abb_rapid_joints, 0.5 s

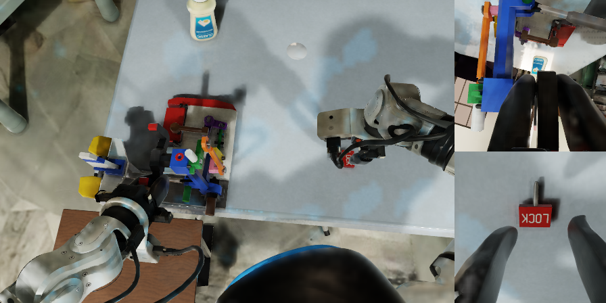R joints -84 -82 85 0 28 45 59, 256 -269 51, -2 0 -100, 91 -41 -2, 50. L joints -106 91 -100 -38 58 -12 -21, 287 86 148, 62 -46 -64, 41 88 -23, 12. Camera 111 33 661, 33 -11 -94, -32 -95 0
T_ROB_R: MoveAbsJ [-84.0,-81.9,84.9,-0.4,28.4,45.3,59.1], vmax, fine, tool0;
T_ROB_R: g_MoveTo 50.4;
T_ROB_L: MoveAbsJ [-105.6,91.0,-99.5,-37.8,57.7,-12.2,-21.2], vmax, fine, tool0;
T_ROB_L: g_MoveTo 12.0;

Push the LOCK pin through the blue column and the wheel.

T_ROB_R: MoveAbsJ [-80.8,-80.2,85.0,1.0,29.6,43.9,55.3], vmax, fine, tool0;
T_ROB_R: g_MoveTo 50.6;
T_ROB_L: g_MoveTo 0.0;
